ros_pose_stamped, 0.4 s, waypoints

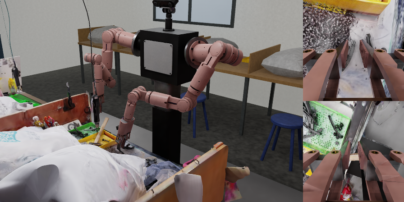R 284 -321 130, 7 3 -100, -93 -37 -7, 14. L 379 -5 33, 3 -31 -95, -99 -11 1, 22. Base. Camera 1339 1168 852, -67 -66 -34, -70 72 0
right_pose: {position: {x: 0.2840, y: -0.3213, z: 0.1300}, orientation: {x: -0.826, y: 0.562, z: -0.020, w: 0.029}}
right_gripper: {position: 0.0141}
left_pose: {position: {x: 0.3791, y: -0.0051, z: 0.0333}, orientation: {x: 0.737, y: -0.658, z: 0.115, w: 0.107}}
left_gripper: {position: 0.0217}
base: {forward: 0.0000, left: 0.0000, turn_left: 0.000}

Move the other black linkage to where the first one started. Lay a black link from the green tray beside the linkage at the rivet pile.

right_pose: {position: {x: 0.2840, y: -0.3214, z: 0.1300}, orientation: {x: -0.826, y: 0.563, z: -0.020, w: 0.030}}
right_gripper: {position: 0.0150}
left_pose: {position: {x: 0.3791, y: -0.0092, z: 0.0203}, orientation: {x: 0.737, y: -0.658, z: 0.115, w: 0.107}}
left_gripper: {position: 0.0194}
